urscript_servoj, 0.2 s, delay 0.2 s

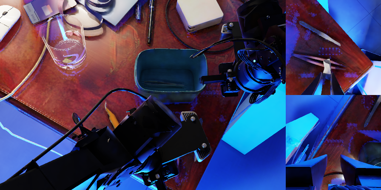R joints 13 117 94 -55 2 8, 426 -205 52, 17 1 -98, -9 100 -1, 23. L joints -48 116 78 -25 9 20, 294 -71 26, 16 -45 -88, -94 -34 0, 12. Camera 159 -5 689, 36 -3 -93, 1 -100 4
servoj([0.2310, 2.0469, 1.6410, -0.9639, 0.0410, 0.1409]) # right
rq_move(188) # right
servoj([-0.8348, 2.0254, 1.3621, -0.4361, 0.1600, 0.3466]) # left
rq_move(221) # left

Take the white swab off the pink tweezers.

servoj([0.3268, 1.9752, 1.7205, -1.1185, 0.0589, 0.2356]) # right
rq_move(186) # right
servoj([-0.5868, 1.8657, 1.1133, -0.2169, 0.3614, 0.5066]) # left
rq_move(233) # left
